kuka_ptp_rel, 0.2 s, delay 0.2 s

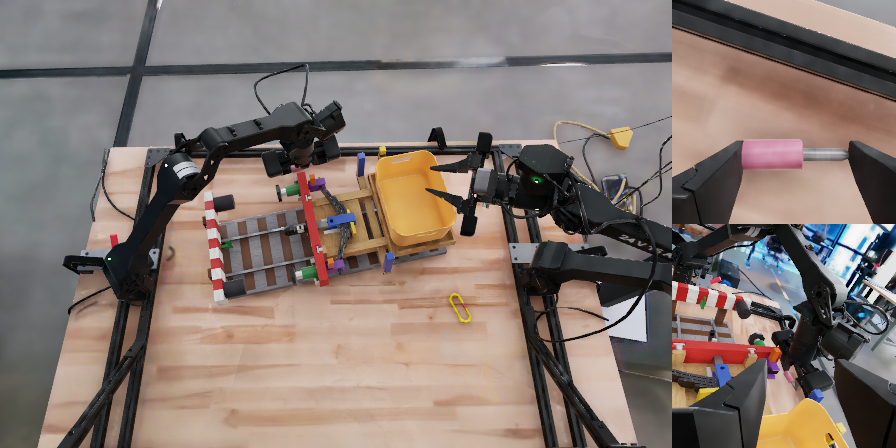R joints -30 39 35 -7 -12 -27, 115 -187 291, 29 94 -18, 89 -20 41, 35. L joints 35 141 118 -64 -15 -72, 316 85 31, 24 8 -97, 31 -95 0, 55. Camera -315 -10 1017, 43 1 -90, -1 -100 -1

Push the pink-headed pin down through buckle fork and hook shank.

R: GRIP(35.9)
L: PTP_REL {A1 -0.01, A2 -0.26, A3 2.26, A4 -2.55, A5 0.00, A6 -0.02}
L: GRIP(13.9)
